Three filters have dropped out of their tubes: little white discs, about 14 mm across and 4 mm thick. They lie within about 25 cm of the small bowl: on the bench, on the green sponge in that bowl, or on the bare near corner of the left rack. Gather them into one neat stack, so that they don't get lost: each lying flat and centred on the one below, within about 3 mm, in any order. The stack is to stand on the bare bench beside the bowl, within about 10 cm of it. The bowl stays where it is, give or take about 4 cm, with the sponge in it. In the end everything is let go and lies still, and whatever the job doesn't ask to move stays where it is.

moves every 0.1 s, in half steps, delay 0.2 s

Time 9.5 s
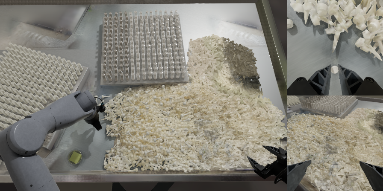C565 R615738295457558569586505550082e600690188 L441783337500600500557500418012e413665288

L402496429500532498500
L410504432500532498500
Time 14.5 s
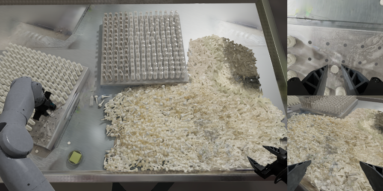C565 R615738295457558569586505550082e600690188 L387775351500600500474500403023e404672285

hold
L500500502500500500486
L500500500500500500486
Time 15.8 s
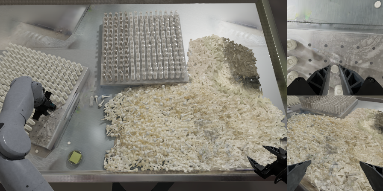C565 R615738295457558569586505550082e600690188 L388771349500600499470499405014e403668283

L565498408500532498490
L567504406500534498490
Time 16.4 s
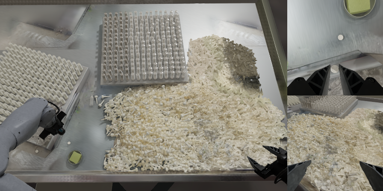C565 R615738295457558569586505550082e600690188 L405772325499600500440500420014e398655268

L515530478500524500504
L506528483498520500500
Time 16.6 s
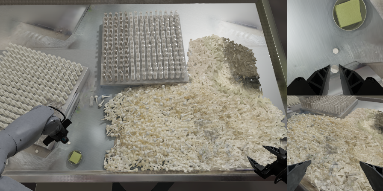C565 R615738295457558569586505550082e600690188 L409775320500600500431500427014e397655267

L503520492498510500490
L501516496
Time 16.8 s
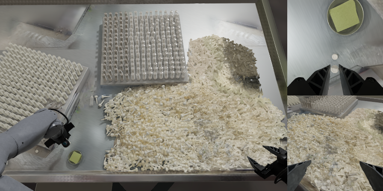C565 R615738295457558569586505550082e600690188 L410778318500600501425500433014e396655267

L500508502500500500504
L497504504
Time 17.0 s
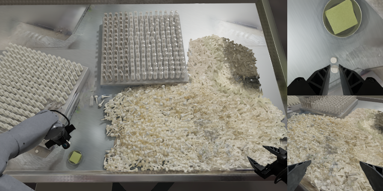C565 R615738295457558569586505550082e600690188 L411780317500600500424500436014e396656268

L499500504502500500490
hold
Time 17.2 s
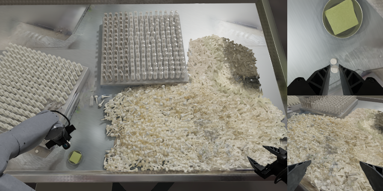C565 R615738295457558569586505550082e600690188 L411781317500600499424500436014e397657268

L500498502500500500504
hold
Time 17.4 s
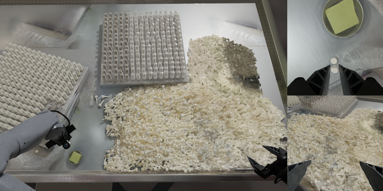C565 R615738295457558569586505550082e600690188 L411781317500600500424500436014e397657268

L498500502500500500490
hold
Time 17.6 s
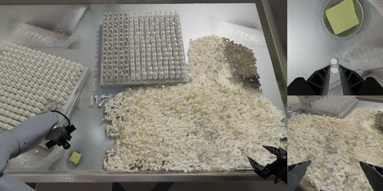C565 R615738295457558569586505550082e600690188 L411781317500600500424500436014e397657268

L500500500500500500504
L502508498
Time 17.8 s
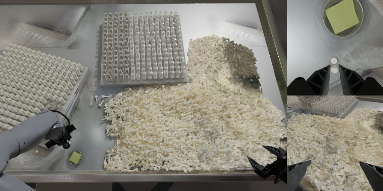C565 R615738295457558569586505550082e600690188 L411781317500600500424500436014e397657268

L504516497500500500490
L505520495
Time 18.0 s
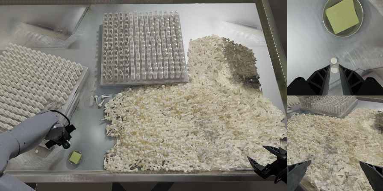C565 R615738295457558569586505550082e600690188 L411781317500600500424500436014e397657269

L505520495500500500504
L503518496
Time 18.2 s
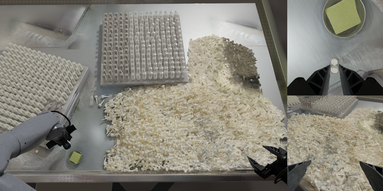C565 R615738295457558569586505550082e600690188 L411783317500600500424500435014e397658269

L503516496498500500490
L502512498
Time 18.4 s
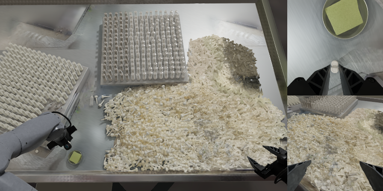C565 R615738295457558569586505550082e600690188 L411785317500600500424500435014e397659270

L502508500500500500504
hold
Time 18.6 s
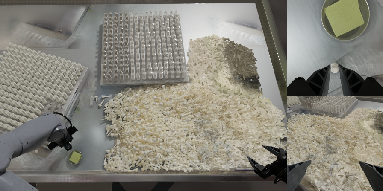C565 R615738295457558569586505550082e600690188 L411786316500600500424500435014e397659271

L500502500500502500490
hold
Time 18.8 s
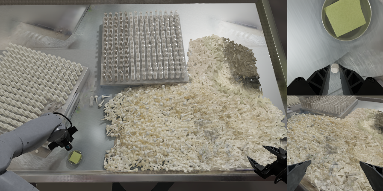C565 R615738295457558569586505550082e600690188 L412786316500600500424500435014e397660271

L500500498500500500504
hold
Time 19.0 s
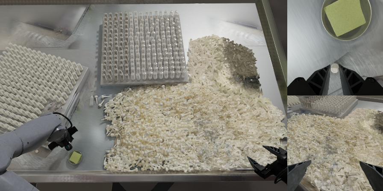C565 R615738295457558569586505550082e600690188 L412787316500600500423500436014e397660271

L500500500500500500490
hold
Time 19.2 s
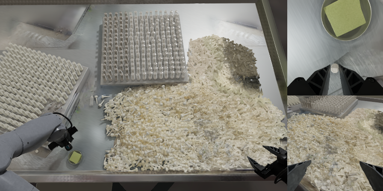C565 R615738295457558569586505550082e600690188 L412787316500600500423500436014e397660271

L500500500500500500504
L500500500500500500514
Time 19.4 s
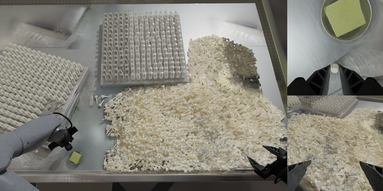C565 R615738295457558569586505550082e600690188 L412787316500600500423500436014e397660271

L500500500500500500509
L500500500500500500505
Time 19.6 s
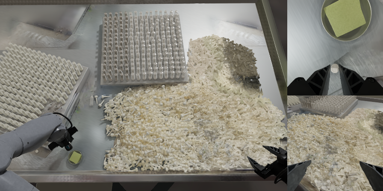C565 R615738295457558569586505550082e600690188 L412787316500600500423500436016e397660271

hold
hold
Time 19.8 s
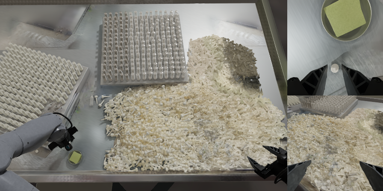C565 R615738295457558569586505550082e600690188 L412787316500600500423500436024e397660271

hold
L500490500
L500480500
L494466487500508500500
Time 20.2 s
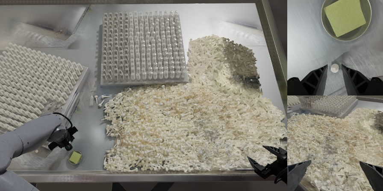C565 R615738295457558569586505550082e600690188 L412786316500600500423500436024e397659271

L485460474500516500500
L465450457500524500500
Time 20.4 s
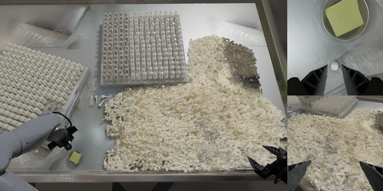C565 R615738295457558569586505550082e600690188 L411784316500600500423500437024e396658269

L448442447502528500500
L428450446502532498500
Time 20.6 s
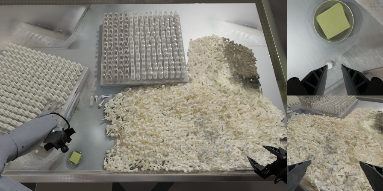C565 R615738295457558569586505550082e600690188 L409780312499600499418499443024e395655264

L418462449502534498500
L405482455500534498500
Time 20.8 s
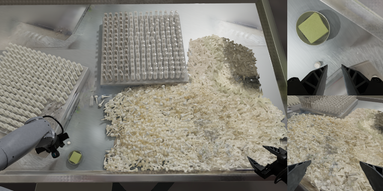C565 R615738295457558569586505550082e600690188 L403774307499600499412499453024e392652255

L400494463500538498500e464528423
L401520487502538498500e460548454
